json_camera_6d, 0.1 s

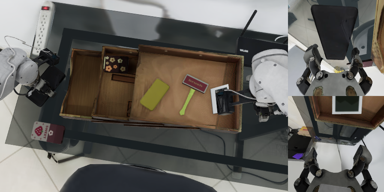R 336 11 823, 25 22 94, -6 -97 24, 120. L -391 -32 1092, -2 24 97, 83 55 -12, 97. Camera 1068, 0 -24 -97
{"right": {"position": [0.336, 0.011, 0.823], "rotation": [-0.966, 0.117, 0.231, -0.060, -0.969, 0.238], "gripper": 0.120}, "left": {"position": [-0.391, -0.032, 1.092], "rotation": [0.562, -0.800, 0.213, 0.827, 0.549, -0.121], "gripper": 0.097}}

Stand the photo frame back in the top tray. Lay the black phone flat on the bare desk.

{"right": {"position": [0.336, 0.011, 0.823], "rotation": [-0.966, 0.118, 0.230, -0.062, -0.969, 0.240], "gripper": 0.120}, "left": {"position": [-0.391, -0.031, 1.091], "rotation": [0.561, -0.800, 0.213, 0.828, 0.548, -0.122], "gripper": 0.098}}
